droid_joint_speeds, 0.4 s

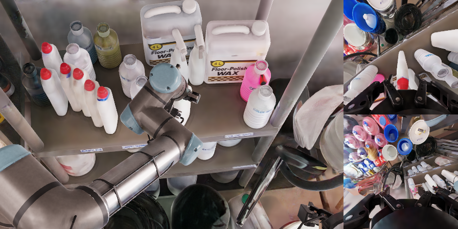R joints 46 -127 110 -95 -69 -42, 379 -318 532, 50 1 -87, -3 100 0, 88. L joints 64 -64 96 -141 -84 -17, 699 107 232, 34 -5 -94, 14 99 0, 70. Camera 86 -46 1546, 38 11 -92, 28 -96 0

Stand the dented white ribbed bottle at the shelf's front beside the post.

[0.00, 0.00, 0.00, 0.00, 0.00, 0.00, 0.00, 0.00, -0.07, -0.09, 0.15, 0.00, 0.00, 0.20]
